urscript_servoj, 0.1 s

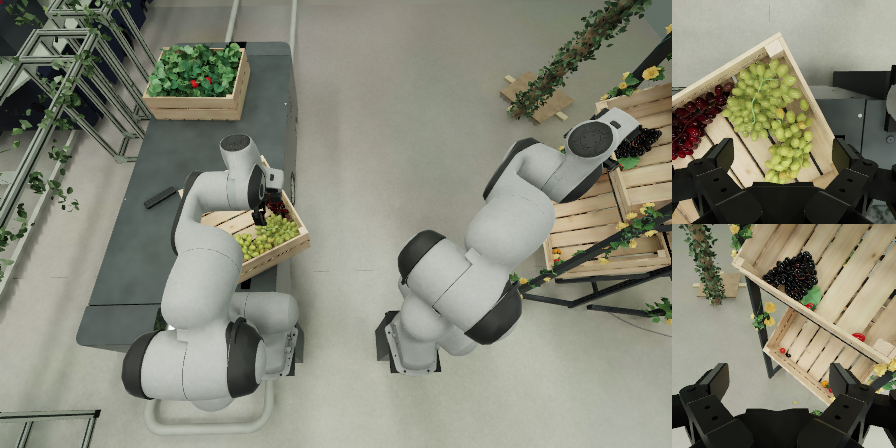R joints -58 -26 8 -135 -4 159 -33, 376 -686 524, 44 -63 -64, -83 -56 -2, 85. L joints 0 -40 0 -154 -1 113 46, 333 243 307, 0 -1 -100, -100 2 0, 85. Camera -183 26 1204, 46 -1 -89, -2 -100 0
servoj([-1.0089, -0.4588, 0.1471, -2.3534, -0.0783, 2.7704, -0.5840]) # right
rq_move(0) # right
servoj([-0.0065, -0.6959, -0.0034, -2.6807, -0.0201, 1.9803, 0.8044]) # left
rq_move(0) # left

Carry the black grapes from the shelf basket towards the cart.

servoj([-0.9925, -0.3376, 0.1145, -2.2891, -0.0306, 2.8502, -0.5985]) # right
